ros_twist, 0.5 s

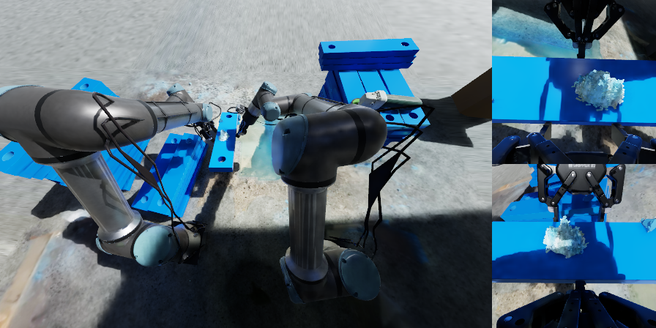R 578 137 208, -32 51 -80, 95 11 -31, 0. L 562 270 203, -23 -48 -85, -94 -11 32, 88. Camera 73 -3 940, 41 9 -91, 11 -99 -5

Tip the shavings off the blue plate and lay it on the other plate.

right_twist: {linear: {x: 0.017, y: 0.002, z: 0.013}, angular: {x: -0.03, y: 0.16, z: 0.00}}
right_gripper: {position: 0.000}
left_twist: {linear: {x: 0.014, y: 0.001, z: 0.013}, angular: {x: -0.02, y: 0.17, z: -0.01}}
left_gripper: {position: 0.088}
